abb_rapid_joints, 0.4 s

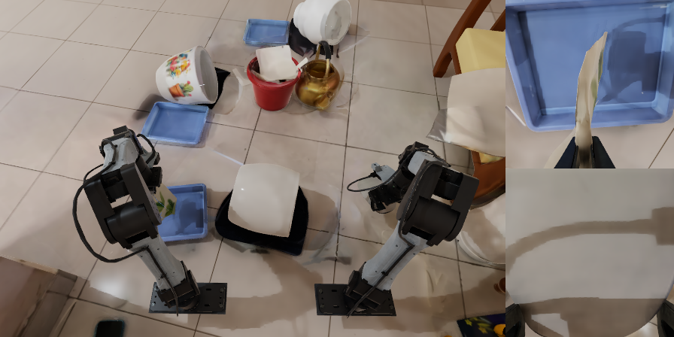R joints -27 110 68 -49 0 -48, 292 -382 141, -2 0 -100, 34 -94 -1, 88. L joints 26 107 77 -60 0 22, 307 376 197, 0 0 -100, 6 -100 0, 9. Camera -109 36 1008, 52 2 -85, 1 -100 -2
T_ROB_R: MoveAbsJ [-27.3,110.4,68.4,-49.0,0.3,-47.5], vmax, fine, tool0;
T_ROB_R: g_MoveTo 88.3;
T_ROB_L: MoveAbsJ [25.7,107.5,77.3,-60.1,-0.1,21.9], vmax, fine, tool0;
T_ROB_L: g_MoveTo 8.5;

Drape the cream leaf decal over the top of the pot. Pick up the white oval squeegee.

T_ROB_R: MoveAbsJ [-26.8,108.7,68.6,-51.2,-2.1,-46.5], vmax, fine, tool0;
T_ROB_R: g_MoveTo 83.2;
T_ROB_L: MoveAbsJ [22.8,103.4,74.7,-62.1,-0.3,26.6], vmax, fine, tool0;
T_ROB_L: g_MoveTo 4.5;
